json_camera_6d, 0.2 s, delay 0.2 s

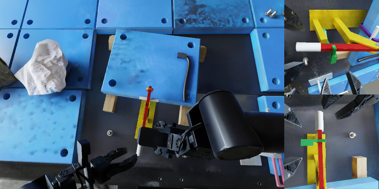R 57 166 569, -28 17 94, 18 -96 23, 65. L -47 251 604, 76 -15 63, 64 10 -76, 67. Camera 764, -4 -24 -97
{"right": {"position": [0.057, 0.166, 0.569], "rotation": [-0.942, -0.239, -0.235, 0.184, -0.956, 0.230], "gripper": 0.065}, "left": {"position": [-0.047, 0.251, 0.604], "rotation": [-0.051, -0.984, -0.171, 0.645, 0.098, -0.758], "gripper": 0.067}}

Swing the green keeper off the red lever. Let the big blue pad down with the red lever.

{"right": {"position": [0.042, 0.173, 0.609], "rotation": [-0.942, -0.240, -0.234, 0.185, -0.955, 0.234], "gripper": 0.040}, "left": {"position": [-0.011, 0.238, 0.632], "rotation": [-0.053, -0.982, -0.181, 0.636, 0.106, -0.764], "gripper": 0.050}}
